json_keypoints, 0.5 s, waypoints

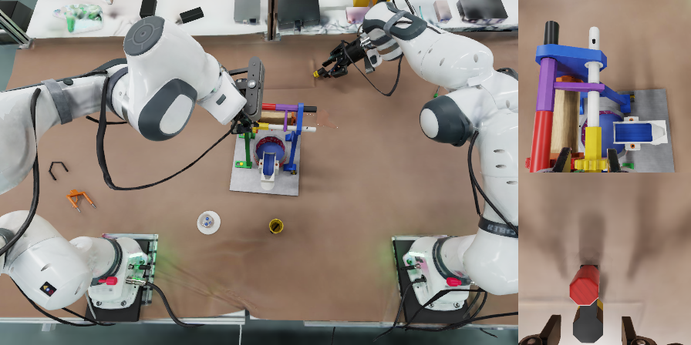R 750 -230 46, 2 68 -74, -100 3 -1, 51. L 344 55 342, 15 -42 -89, -98 9 -20, 30. Camera -10 28 930, 33 2 -94, 0 -100 -3
{"right": {"points": [746.9, -311.3, 134.4, 785.1, -231.2, 46.2, 714.4, -229.2, 45.8]}, "left": {"points": [326.4, 105.6, 449.9, 320.0, 57.3, 337.5, 368.4, 53.0, 347.5]}}

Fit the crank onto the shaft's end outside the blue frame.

{"right": {"points": [749.2, -301.3, 124.2, 789.3, -222.0, 36.1, 718.1, -219.0, 35.2]}, "left": {"points": [326.3, 105.6, 449.8, 320.2, 57.3, 337.4, 368.0, 53.0, 347.3]}}
